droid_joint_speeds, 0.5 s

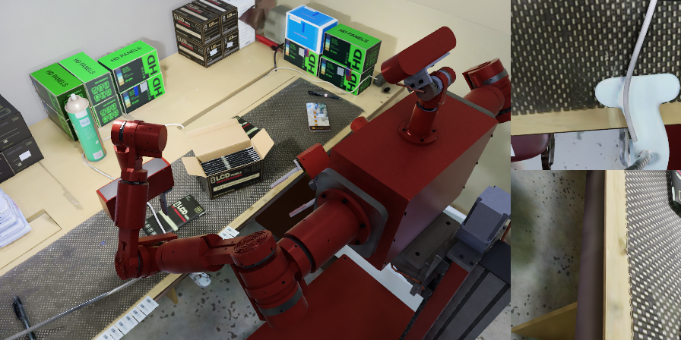R joints 132 -75 -147 -109 48 50 -52, 277 57 46, 29 86 -42, 71 10 70, 94. L joints -139 -71 116 -113 -54 140 -52, 404 411 129, 4 -1 -100, 1 -100 1, 94. Camera -249 627 977, 52 -45 -72, -66 -75 0

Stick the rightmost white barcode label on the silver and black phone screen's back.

[-0.03, -0.03, -0.03, 0.02, -0.05, -0.10, -0.05, 0.00, 0.00, 0.00, 0.00, 0.00, 0.00, 0.00, 0.00, 0.00]
